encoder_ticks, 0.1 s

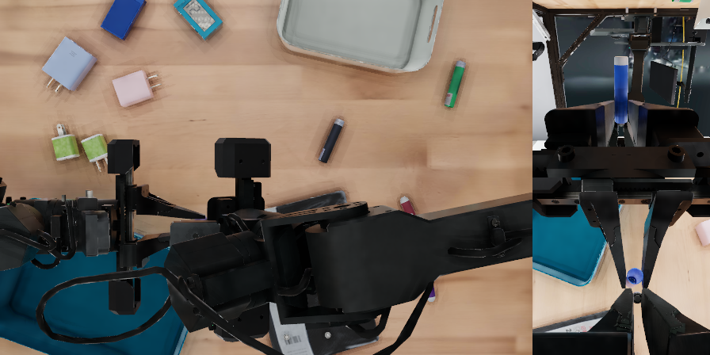R joints 12 122 124 -65 5 10, -76 47 214, 1 48 -88, 100 -2 0, 6. L joints -18 90 20 69 -18 -1, -76 70 176, -1 -100 -3, 100 -1 0, 14. Camera 4 -3 858, -4 -1 -100, -1 -100 1
2182,3437,3463,1311,2105,2163,6,1844,3071,2273,2834,1841,2039,14

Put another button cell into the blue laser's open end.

2181,3441,3466,1316,2105,2161,0,1844,3071,2273,2834,1841,2039,0
